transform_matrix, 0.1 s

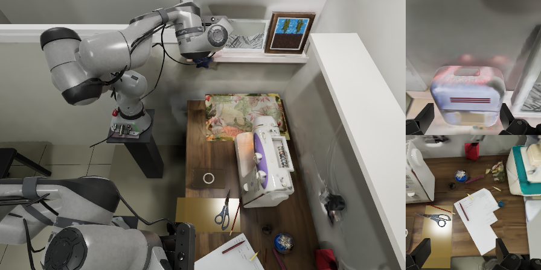R 347 -367 407, 49 1 -87, -2 -100 -2, 88. L 395 520 380, -6 75 -66, 100 6 -2, 88. Camera 376 -380 1064, -1 50 -86, 100 1 0
right matrix: 0.872 -0.017 0.488 0.347 -0.025 -1.000 0.010 -0.367 0.488 -0.021 -0.873 0.407; gripper: 0.088
left matrix: -0.020 0.998 -0.056 0.395 0.660 0.056 0.749 0.520 0.751 -0.022 -0.660 0.380; gripper: 0.088

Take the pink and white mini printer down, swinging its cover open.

left matrix: -0.015 0.998 -0.055 0.399 0.663 0.051 0.747 0.520 0.748 -0.025 -0.663 0.378
